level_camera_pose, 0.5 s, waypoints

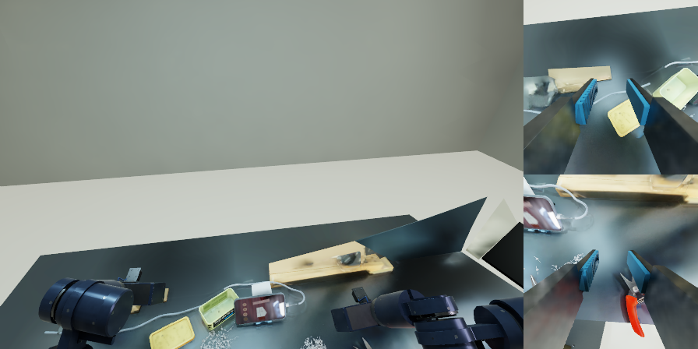R 226 631 370, -11 88 47, 98 1 21, 35. L -310 607 423, 0 80 61, 100 -1 0, 35. Base. Head 0 30. Camera 758, 0 50 87, 100 0 0
R557658343489588547598501521035 L422652356500580561600499500035 B500500500 E500500

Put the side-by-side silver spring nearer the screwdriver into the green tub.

R556658343489588547598501521034 B522496496
